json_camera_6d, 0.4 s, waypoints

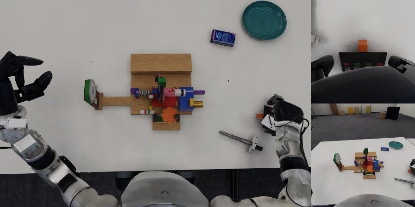R 398 45 803, -22 18 96, 18 -96 22, 87, tips -24 30 118, -27 133 119, -53 46 56. L -235 -75 471, 80 -52 28, -17 -65 -74, 24, tips 7 67 123, 13 107 121, 51 52 62. Camera 832, 0 -22 -98
{"right": {"position": [0.398, 0.045, 0.803], "rotation": [-0.959, -0.223, -0.174, 0.184, -0.958, 0.219], "gripper": 0.087, "thumb": [-0.024, 0.030, 0.118], "index": [-0.027, 0.133, 0.119], "middle": [-0.053, 0.046, 0.056]}, "left": {"position": [-0.235, -0.075, 0.471], "rotation": [-0.569, -0.549, 0.612, -0.169, -0.650, -0.741], "gripper": 0.024, "thumb": [0.007, 0.067, 0.123], "index": [0.013, 0.107, 0.121], "middle": [0.051, 0.052, 0.062]}}

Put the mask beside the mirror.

{"right": {"position": [0.396, 0.047, 0.822], "rotation": [-0.959, -0.226, -0.171, 0.187, -0.959, 0.214], "gripper": 0.094, "thumb": [-0.024, 0.030, 0.118], "index": [-0.027, 0.132, 0.119], "middle": [-0.053, 0.046, 0.056]}, "left": {"position": [-0.235, -0.075, 0.471], "rotation": [-0.569, -0.550, 0.611, -0.168, -0.650, -0.741], "gripper": 0.029, "thumb": [0.007, 0.068, 0.123], "index": [0.013, 0.106, 0.121], "middle": [0.051, 0.052, 0.062]}}
